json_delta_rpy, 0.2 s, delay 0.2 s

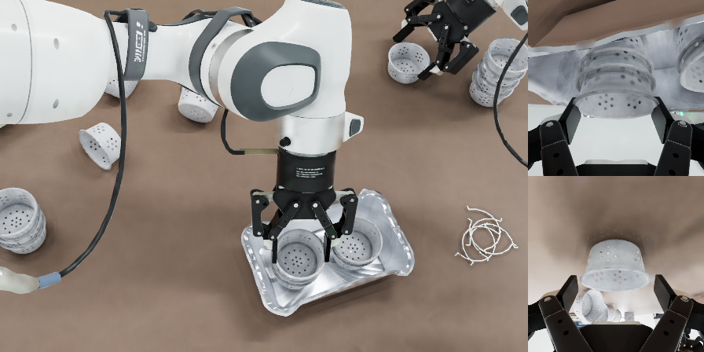R 712 -283 34, -27 58 -77, -91 -42 1, 87. L 315 -93 73, -60 -5 -80, 9 -100 -1, 70. Camera 2 -2 867, 48 -4 -88, 4 -100 7

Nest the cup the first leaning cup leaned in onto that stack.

{"right": {"position": {"x": 0.0, "y": 0.0, "z": -0.5}, "rotation": {"roll": 0.0, "pitch": -0.1, "yaw": -0.1}, "grip": 0.51}, "left": {"position": {"x": -0.2, "y": 0.1, "z": 3.6}, "rotation": {"roll": -0.1, "pitch": 0.1, "yaw": 0.0}, "grip": 1.00}}
